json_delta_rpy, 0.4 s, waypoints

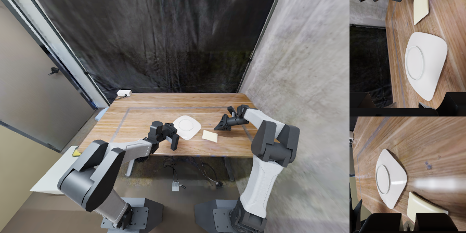R 449 -256 78, 34 67 -66, -10 -68 -73, 0. L 448 56 107, 65 -64 -41, -39 18 -90, 40. Camera 30 15 650, 69 3 -72, 2 -100 -2

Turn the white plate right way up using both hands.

{"right": {"position": {"x": 108.5, "y": 99.4, "z": -18.1}, "rotation": {"roll": -16.2, "pitch": -15.3, "yaw": 1.4}}, "left": {"position": {"x": 6.5, "y": -5.5, "z": -61.3}, "rotation": {"roll": 5.4, "pitch": -7.1, "yaw": -3.5}, "grip": 0.55}}
